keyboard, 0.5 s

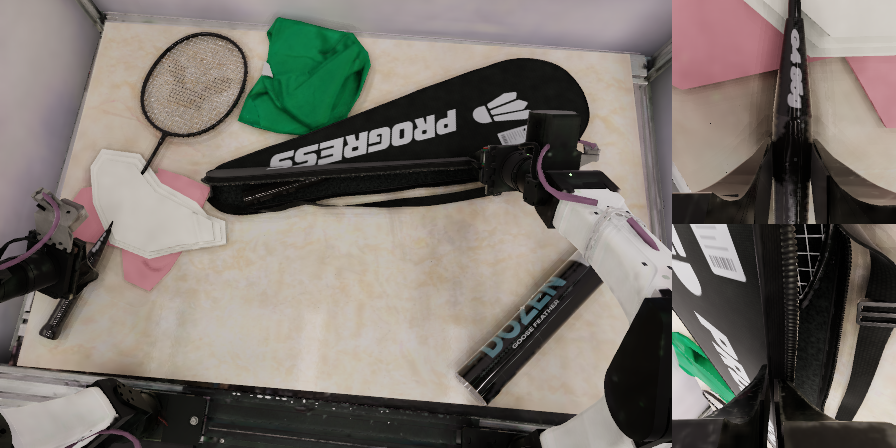R 248 716 309, -3 83 56, 4 56 -83, 2. L -450 757 118, 21 87 44, 93 -3 -38, 25. Camera 776, -1 97 26, 100 1 0

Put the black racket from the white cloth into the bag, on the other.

R> x2 L> d2 r52 s1 i1 e1 l1 x25
